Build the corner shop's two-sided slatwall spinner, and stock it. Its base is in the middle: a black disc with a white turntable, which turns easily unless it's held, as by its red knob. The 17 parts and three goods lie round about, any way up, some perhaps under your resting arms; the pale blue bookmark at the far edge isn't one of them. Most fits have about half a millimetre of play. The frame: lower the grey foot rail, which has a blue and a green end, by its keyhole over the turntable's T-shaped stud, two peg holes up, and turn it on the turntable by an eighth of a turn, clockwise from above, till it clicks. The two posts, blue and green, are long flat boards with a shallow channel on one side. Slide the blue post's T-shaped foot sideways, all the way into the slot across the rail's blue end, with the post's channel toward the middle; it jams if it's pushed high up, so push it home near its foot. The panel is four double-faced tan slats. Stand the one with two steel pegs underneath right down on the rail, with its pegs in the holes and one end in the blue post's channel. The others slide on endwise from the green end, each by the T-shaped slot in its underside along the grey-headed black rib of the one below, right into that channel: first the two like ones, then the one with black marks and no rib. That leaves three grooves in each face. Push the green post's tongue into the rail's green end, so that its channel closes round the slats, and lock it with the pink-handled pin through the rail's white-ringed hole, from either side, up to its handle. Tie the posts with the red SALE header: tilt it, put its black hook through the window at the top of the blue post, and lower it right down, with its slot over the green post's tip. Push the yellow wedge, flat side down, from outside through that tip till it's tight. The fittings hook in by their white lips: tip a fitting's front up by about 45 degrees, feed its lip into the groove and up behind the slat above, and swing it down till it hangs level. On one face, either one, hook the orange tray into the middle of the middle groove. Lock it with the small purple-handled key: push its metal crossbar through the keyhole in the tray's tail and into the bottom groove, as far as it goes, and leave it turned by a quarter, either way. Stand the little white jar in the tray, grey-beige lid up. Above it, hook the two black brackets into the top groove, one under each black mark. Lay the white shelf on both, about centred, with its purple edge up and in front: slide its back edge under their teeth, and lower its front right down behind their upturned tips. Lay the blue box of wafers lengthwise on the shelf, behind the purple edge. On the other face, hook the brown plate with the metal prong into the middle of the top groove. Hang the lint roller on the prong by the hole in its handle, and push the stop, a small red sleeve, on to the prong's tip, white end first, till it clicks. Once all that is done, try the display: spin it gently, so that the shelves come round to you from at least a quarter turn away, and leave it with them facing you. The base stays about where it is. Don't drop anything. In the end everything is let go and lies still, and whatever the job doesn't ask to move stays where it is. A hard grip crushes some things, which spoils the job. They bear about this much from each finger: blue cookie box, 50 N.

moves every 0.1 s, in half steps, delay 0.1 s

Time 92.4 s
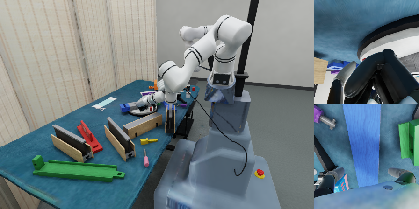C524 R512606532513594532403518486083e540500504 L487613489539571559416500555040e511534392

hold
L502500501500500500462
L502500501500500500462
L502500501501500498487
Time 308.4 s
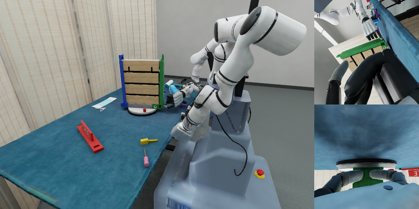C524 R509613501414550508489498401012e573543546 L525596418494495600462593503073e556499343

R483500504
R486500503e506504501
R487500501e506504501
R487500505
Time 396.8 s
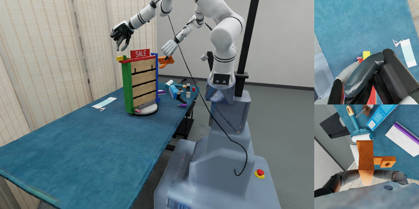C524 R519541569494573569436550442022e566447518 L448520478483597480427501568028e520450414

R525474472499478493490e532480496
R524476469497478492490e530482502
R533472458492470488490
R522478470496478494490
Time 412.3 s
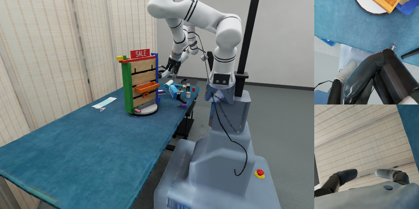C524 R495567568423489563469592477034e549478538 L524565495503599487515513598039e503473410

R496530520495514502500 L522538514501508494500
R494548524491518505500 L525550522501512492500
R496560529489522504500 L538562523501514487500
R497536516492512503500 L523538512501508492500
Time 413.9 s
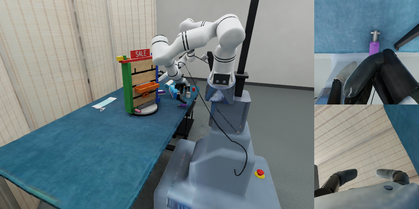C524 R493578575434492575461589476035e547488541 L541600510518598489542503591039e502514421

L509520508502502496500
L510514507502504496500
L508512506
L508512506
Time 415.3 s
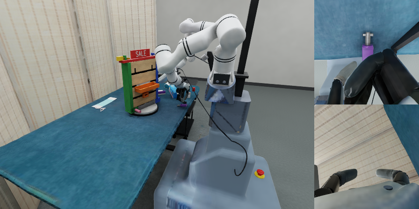C524 R493578575434492575461589476035e547488541 L544608512520597490545500589039e505523423

L509526495
L508522497
L506518496
L506516496
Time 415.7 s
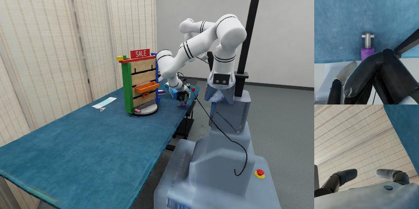C524 R493578575434492575461589476035e547488541 L546613512521597490545500589039e507528423

L503512497
L505512498
L505512498
L505512498
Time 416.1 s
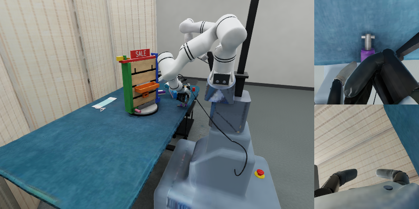C524 R493578575434492575461589476035e547488541 L546615512521597489545500589039e509530422

L503508497501502498460
L503504499501502498460
L503502499498500499481
L503502499498500499481
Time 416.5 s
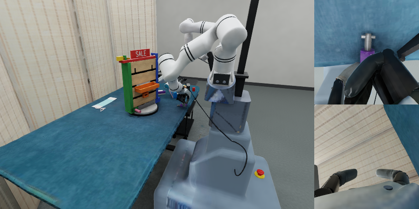C524 R493578575434492575461589476035e547488541 L546616511521597490545499589025e509531422

L501502498500500500481
hold
hold
hold
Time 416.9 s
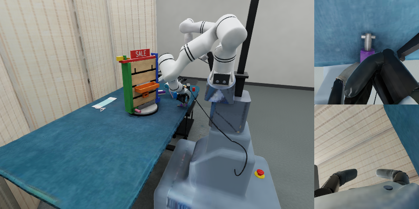C524 R493578575434492575461589476035e547488541 L547616511522597490546499589025e509530422

hold
L500478500
L500456500
L497442503
L497442503
L497464503
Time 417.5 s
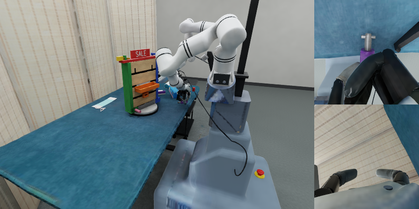C524 R493578575434492575461589476035e547488541 L547609511522597489545500589025e506525422

L497486503
L497496503
L499496502
L499496502
L499496502
L497498501
L499498502
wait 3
L493492491505490489490
L485484478508478477490
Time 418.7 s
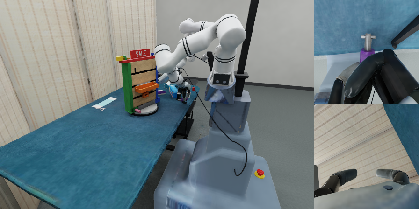C524 R493578575434492575461589476035e547488541 L547605511523597490544498590025e505523420

L480484472509474473490
L481482472509474473490
L484480471509474473490
L482480471509474473490
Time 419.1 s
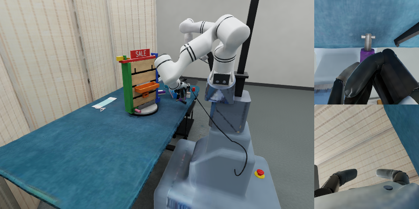C524 R493578575434492575461589476035e547488541 L543602506541591502526486595025e507531404

L483482469510474472490
L481482468512474472490
L481480468511472474490
L482480471509472473490
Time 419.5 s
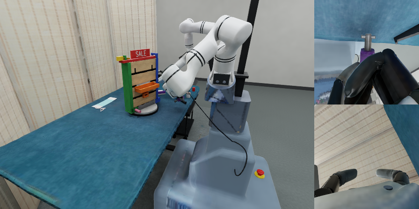C524 R493578575434492575461589476035e547488541 L539598499556581518504476597025e515537388

L483480469510474472490
L479482467512474472490
L478482465511474474490
L478484465509474473490
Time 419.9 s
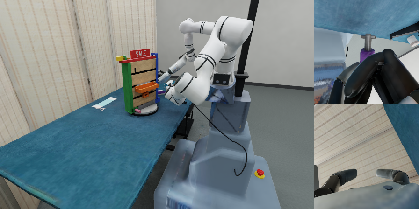C524 R493578575434492575461589476035e547488541 L534594492565567535481470593025e526541377

L478482465510474472490
L476484464510474472490
L476488464509474473490e564510469
L477488462511474474490e565508471
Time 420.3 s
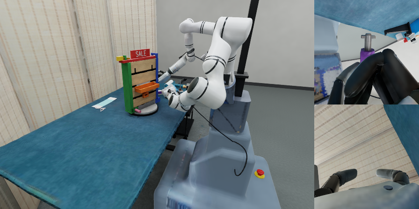C524 R493578575434492575461589476035e547488541 L530591485569551552457470585025e536542369

L476488464510474476490
L476488464509474473490
L475492461509474473490
L474492458511472474490
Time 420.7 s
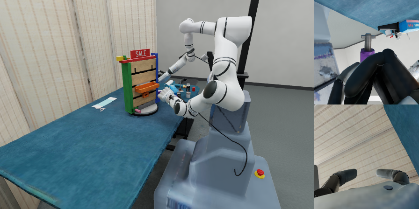C524 R493578575434492575461589476035e547488541 L525588477565534568437474573025e548543364

L475498457511472474490
L474500458510474472490
L474504458510474472490
L473506456511474474490
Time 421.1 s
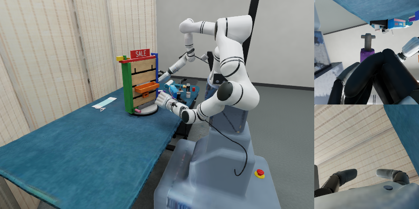C524 R493578575434492575461589476035e547488541 L519588468555516582420483558025e557542361

L473518451509474473490
L472524453511476474490
L483518473506486485490
L491524485503492493490e516514513
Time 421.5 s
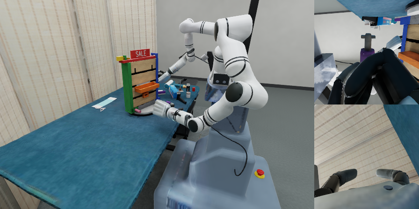C524 R493578575434492575461589476035e547488541 L513592458542502591410495542025e562542361

L492528488506492492490e511518520
L490536483501490492490
L491522490502494494490
L498518499
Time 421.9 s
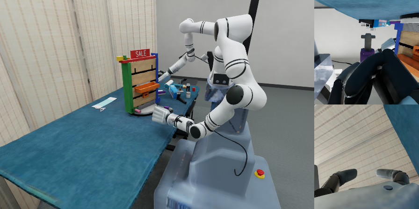C524 R493578575434492575461589476035e547488541 L511597455537499593407499537025e563545364

L501518503
L502516505
L502514505
L504512506
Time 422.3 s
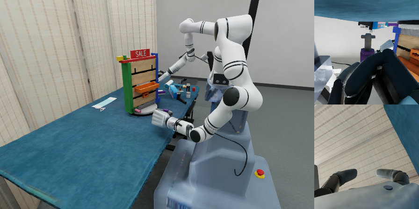C524 R493578575434492575461589476035e547488541 L510601454536498593407500536025e562547366

L505512504
L504512506
L502506505
L502500505
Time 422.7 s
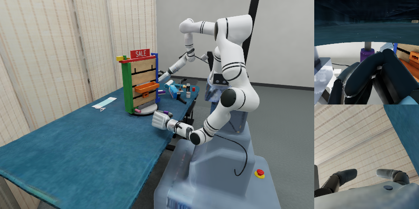C524 R493578575434492575461589476035e547488541 L511604454536498593407500536025e561549368

L503498503
L503498503
L503498503
L503500503
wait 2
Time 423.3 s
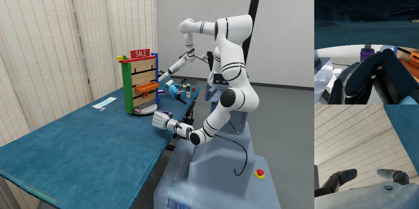C524 R493578575434492575461589476035e547488541 L511604455536497593407500536025e561549368

hold
L499504502
L499510502497500501490
L499514502
L499516502496500500490
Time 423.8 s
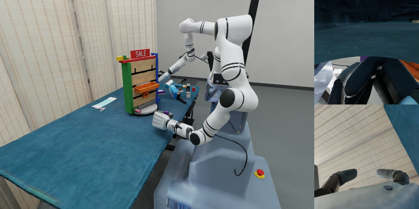C524 R493578575434492575461589476035e547488541 L511605455537498593407500537025e561549369

L497508501
hold
hold
hold
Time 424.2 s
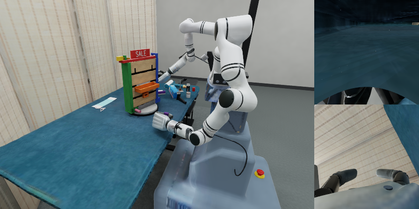C524 R493578575434492575461589476035e547488541 L511606455537499593407500537025e561550369

L500500500500500500524
L502500501500500500524
L502500501500500500513
L502500501500500500505
hold
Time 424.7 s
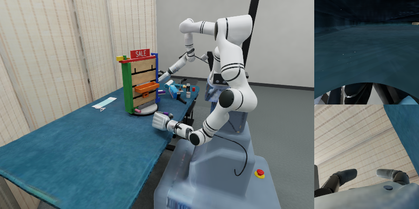C524 R493578575434492575461589476035e547488541 L511606456537499593407500537036e561550369

hold
R501498498486506498500 L490502472
R501498498471512496500 L480502446
R500494496467514497500 L477494442495504507500
R499494493467514497500 L480484456493508512500
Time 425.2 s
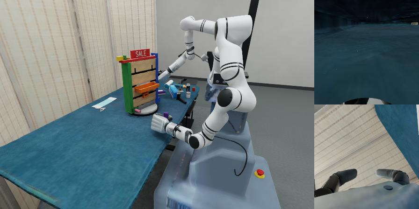C524 R494578574439504579461585466035e549484543 L509607449537500593407500537036e559548368

R500496496467514497500 L490476478489514521500
R500496496468514497500 L498472495485518529500
R500496496468514497500 L503474503485520529500
R498498495467514497500 L501478503484520528500
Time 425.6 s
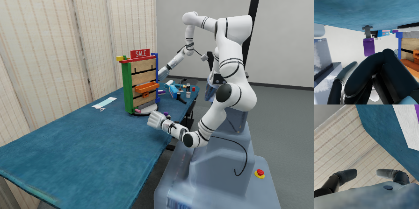C524 R494577573449526582457575449035e554477547 L508602445545514588412489547036e555543363

R497498497469514495500 L502482505483520530500
R498498495469514495500 L502486505485520530500
R497498492469514495507 L504488506484520528500
R496498494471514496507 L502490505484520528500
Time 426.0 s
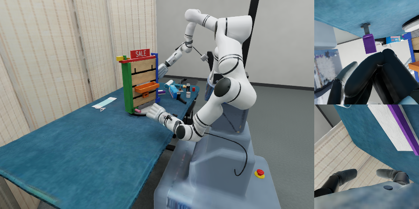C524 R494577572461549578453562437036e558473550 L509599447552535578424478561036e552539359

R496500494469514495508 L504490506484520528496
R496502494469516495507 L503492508483520530500
R494500493471516496508 L503494508485520530500
R495500491468516497507 L503494508485520529500
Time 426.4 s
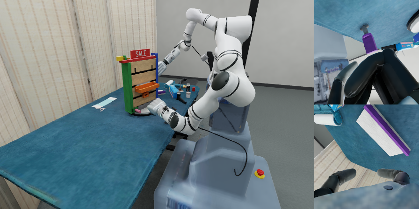C524 R494578570473568568446547431041e560473552 L510597448553555565439471574036e549534356

R496500494470516498508 L504496506484520528500
R497502492471516496507 L504496506483520530500
R497506488469516495508 L503498508483520530500
R496506489469516495507 L503496508484520528500
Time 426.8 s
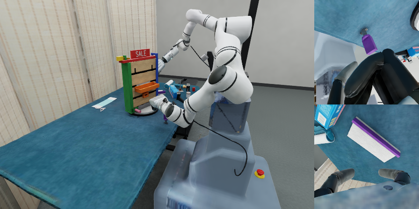C524 R493578568483584552437532429046e561474553 L511597450547573550458469585036e546531354

R498508490470518494508 L503496508484520528500
R498508490470518494507 L502498505483520530500e489484495
R498508488469516495508 L502500505483520530500e491486496
R498510488471518496507 L501500507485518530500
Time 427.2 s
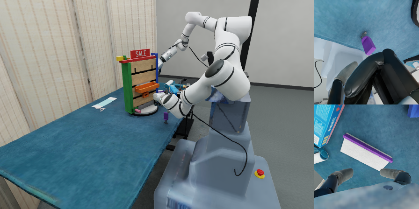C524 R492579566493594532428518433051e560477555 L512596452537587534477473594036e542527353

R499510487469518495508 L501498507485520530500
R497508486469520495507 L504498506483520530500
R498510488471520496508 L504500506483520530500
R498510484469520495507 L504500506484520528500
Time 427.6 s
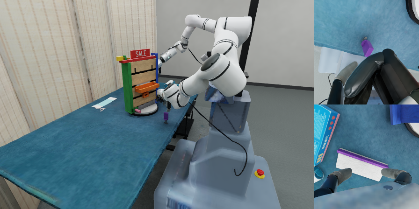C524 R492580563500599511419506442056e560481556 L513596453520596519496481598036e539523353

R497510486469520495508 L502502505483520530500
R496510485469520495507 L504502506483520530500
R498512484469520495508 L505500504484520528500
R498512484468522497507 L503500503483520530500
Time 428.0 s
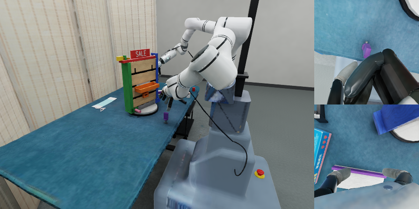C524 R491582560503599487411497455061e561486558 L513596455501600506513494599036e532518354

R500512485468522497508e513524516 L501500503483520530500
R501512483469522495507 L503500503485520530500
R501514483471522496509 L501500503485520530500
R499514482470522498508 L503500503483520530500
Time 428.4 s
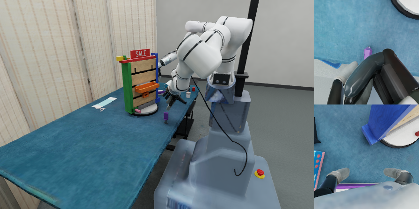C524 R491584557502593465405491471066e563490561 L514596456480598496526509596036e523512359

R503516482468522497508 L499500502488512517500
R503514482468522497507 L500500500496504505500
R502514479468524497507 L497502497
R503514477468524497506
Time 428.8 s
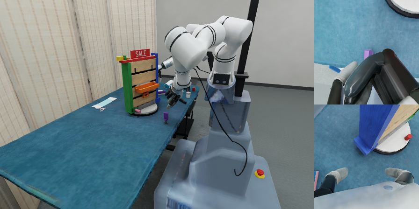C524 R491586554496583445401488490071e564495563 L514596456469595492532518593036e515508364

R505516478467524497505
R504516480468524497500
R505518478468524497500
R506516476468524499500
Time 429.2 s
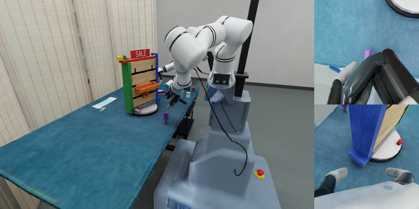C524 R492589550486569429401490510072e566500564 L514596456469595492532518593036e515508364

R508518475468524499500
R510516476468524499500
R511516474469524502500
R511518474469524502500
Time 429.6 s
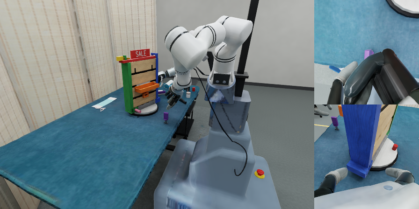C524 R493592545472552419404494529072e569507565 L514596456469595492532518593036e516508364

R514520473467524501500
R516518474467524501500
R513518471471522503500
R512520468473522502500
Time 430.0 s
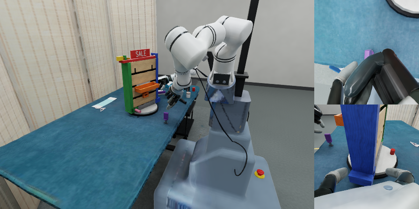C524 R496596540458533415411501545072e573516565 L514596456469595492532519593036e516508364

R500516465485512500500
R488512467494504499500
R483504473
R486506477
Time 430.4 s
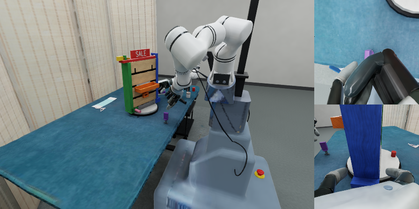C524 R496599534451525416414505551073e573522563 L514596456469595492532519593036e516508364

R489506480
R494504484
R494502489
R493504486
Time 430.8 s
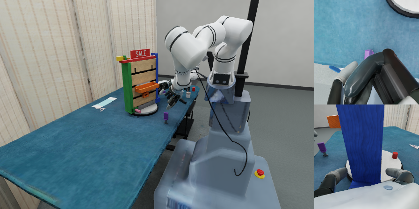C524 R494599531451525416414505552073e572524562 L514596456469595492532519593036e516508364

R492504483
R492504483
R495504491
R498502495
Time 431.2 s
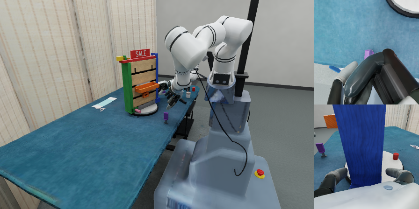C524 R492600529451525416414505552073e571524561 L514596456469595492532519593036e516508364

R499502497500500500480
R500502496500500500480
R502500496500500500492
R501500498
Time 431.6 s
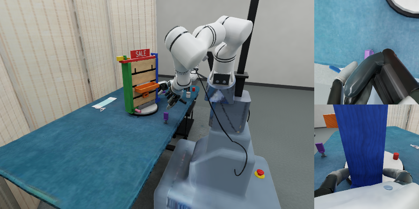C524 R492600529451525416414505552061e571525561 L514596456469595492532519593036e516508364

hold
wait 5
L494516499
L490530498
L491528501
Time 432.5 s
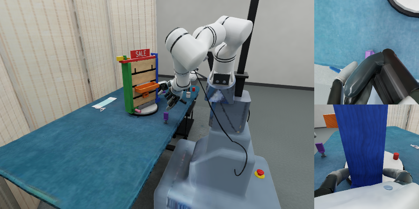C524 R492600529451525416415505552061e571525561 L513599455469595491532519593036e516509364

L495522502
L495518502
L495516502
L497514503
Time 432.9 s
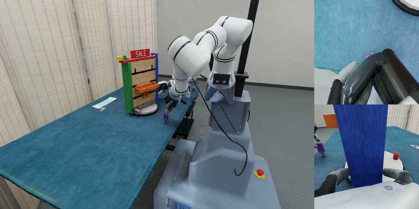C524 R492600529451525416415505552061e571525561 L512604455469595491532519593036e518514363

L498508504
L498508504
L497510503
L497512501
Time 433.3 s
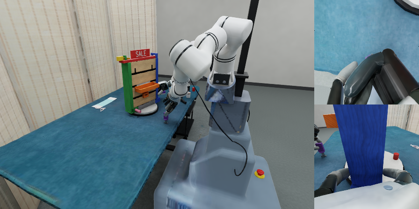C524 R492600529451525416415505552061e571525561 L511606455469595491532519593036e519516363

L498506504503500499465
L500500504503500499465
L500498504500500500493
L500498504500500500493
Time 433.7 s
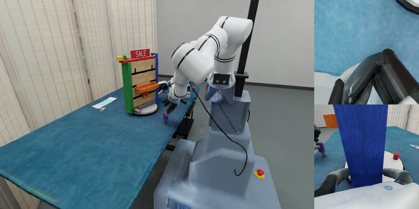C524 R492600529451525416415505552061e571525561 L511607455469595492532519593012e520518362

L501498503500500500493
hold
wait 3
L499476502
L500454500
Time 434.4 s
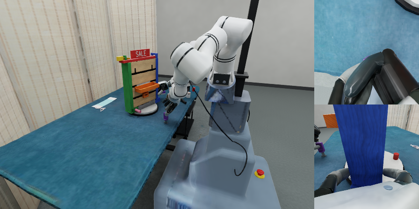C524 R492600529451525416415505552061e571525561 L511606455470595491532519593012e519516363

L499446502
L498446499
L498468499
L497490501
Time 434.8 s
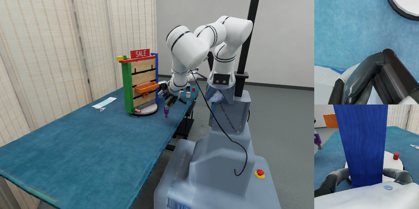C524 R492600529451525416415505552061e571525561 L511597455470595491532519593012e516507363

hold
hold
hold
L488494508497514507493
L474488515493528517493
